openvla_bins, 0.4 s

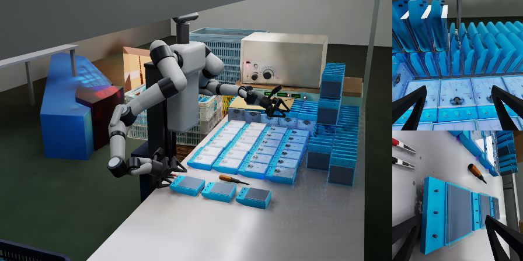R -73 187 1763, 80 36 48, 58 -64 -50, 89. L 447 -88 2195, 85 47 -23, -40 31 -86, 89. Base. Camera 835, 0 -94 -34

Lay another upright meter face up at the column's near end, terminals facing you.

103 124 127 129 126 131 255 128 128 128 128 128 128 253 128 128 128
